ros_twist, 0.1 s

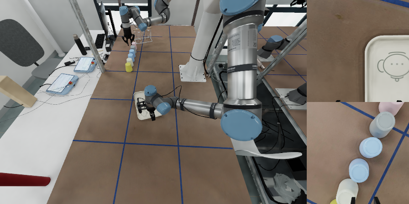R 681 -195 220, -1 0 -100, -90 -43 1, 33. L 415 577 52, 0 0 -100, 27 -96 0, 87. Camera 377 1052 914, 3 -58 -82, -100 -4 -1

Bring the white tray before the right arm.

right_twist: {linear: {x: 0.014, y: -0.201, z: -0.024}, angular: {x: -0.03, y: -0.03, z: 0.55}}
right_gripper: {position: 0.033}
left_twist: {linear: {x: 0.000, y: 0.000, z: 0.000}, angular: {x: 0.00, y: 0.00, z: 0.00}}
left_gripper: {position: 0.088}
